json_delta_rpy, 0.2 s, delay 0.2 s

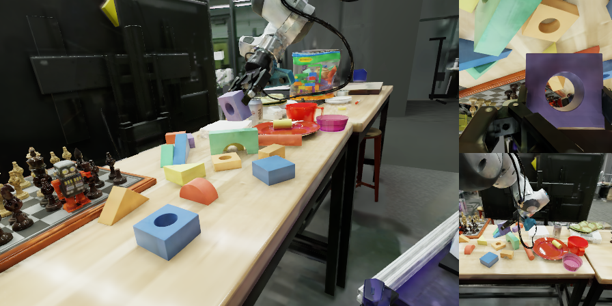R 526 201 166, -12 73 -68, -99 -4 13, 74. Camera -58 580 261, 81 -48 -33, -53 -84 -8

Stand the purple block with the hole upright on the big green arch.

{"arm": {"position": {"x": 5.5, "y": -4.1, "z": -4.4}, "rotation": {"roll": 4.1, "pitch": -1.2, "yaw": 2.0}, "grip": 0.39}}
